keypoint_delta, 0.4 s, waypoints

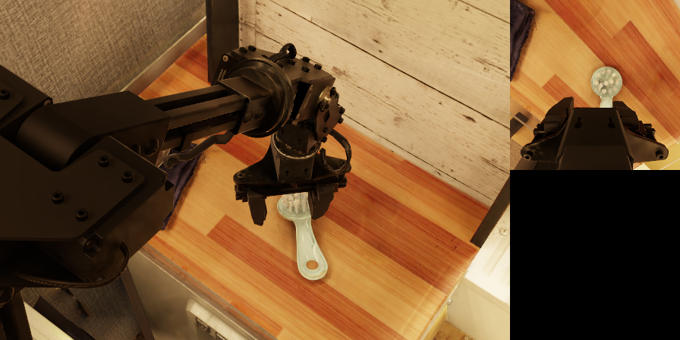R 31 558 316, -2 100 -3, 99 2 15, 42. Camera 611, 0 84 54, 100 0 0

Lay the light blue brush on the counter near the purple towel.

R512501489501501502509498509
